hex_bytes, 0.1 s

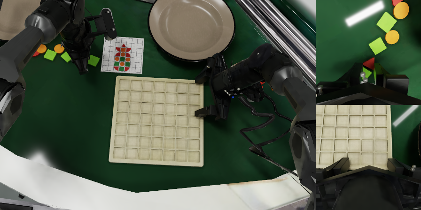R 149 844 356, -50 86 2, 3 0 100, 76. L -149 831 458, 2 100 6, -26 -5 96, 19. Camera 865, 5 93 36, 100 -5 0

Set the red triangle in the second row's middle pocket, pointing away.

8008008008008008001807E87ED7EB8087FC711EEF
